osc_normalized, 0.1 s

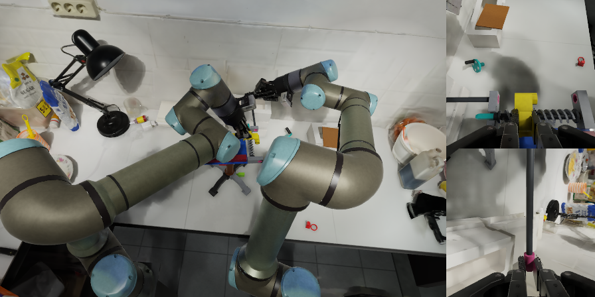R 691 -129 285, 19 77 -61, -10 63 77, 12. L 478 -106 304, 8 -48 -88, -99 -10 -3, 17. Camera -96 -38 1053, 56 2 -83, 6 -100 2

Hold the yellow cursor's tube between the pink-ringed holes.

[-0.006, -0.003, -0.001, 0.000, 0.000, 0.000, 0.99, 0.000, 0.000, 0.000, 0.000, 0.000, 0.000, 1.00]
